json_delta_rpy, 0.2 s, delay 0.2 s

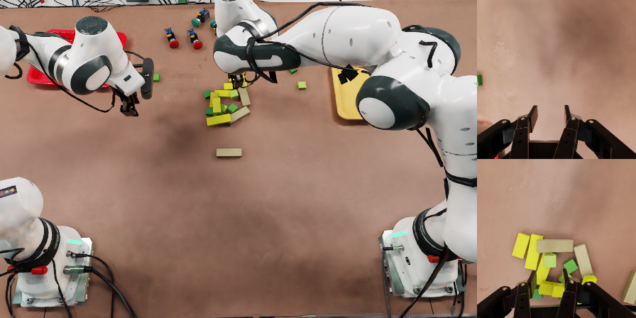R 522 -3 99, 1 0 -100, -95 -30 -1, 45. L 425 319 100, 0 1 -100, -100 -2 0, 46. Camera -179 -14 1016, 41 0 -91, -2 -100 -1

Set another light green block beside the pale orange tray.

{"right": {"position": {"x": 0.1, "y": 0.0, "z": -18.1}, "rotation": {"roll": 0.0, "pitch": 0.2, "yaw": -0.1}, "grip": 0.52}, "left": {"position": {"x": -0.2, "y": 0.1, "z": 0.4}}}
